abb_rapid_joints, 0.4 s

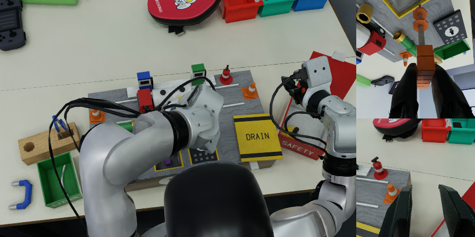R joints -21 -46 -25 -15 32 70 26, 363 -274 190, 89 18 -42, 20 -98 0, 28. L joints -149 23 -120 -8 -48 41 -76, 248 49 236, 24 41 -88, -87 50 0, 13. Camera -55 55 849, 46 -7 -88, -14 -99 0
T_ROB_R: MoveAbsJ [-20.9,-46.2,-24.8,-15.2,32.0,70.2,25.6], vmax, fine, tool0;
T_ROB_R: g_MoveTo 28.4;
T_ROB_L: MoveAbsJ [-149.3,23.5,-119.9,-8.2,-48.0,41.2,-76.0], vmax, fine, tool0;
T_ROB_L: g_MoveTo 13.0;

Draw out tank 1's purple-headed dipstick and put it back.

T_ROB_R: g_MoveTo 29.4;
T_ROB_L: MoveAbsJ [-147.3,19.8,-116.1,-5.6,-42.7,31.8,-73.1], vmax, fine, tool0;
T_ROB_L: g_MoveTo 0.0;
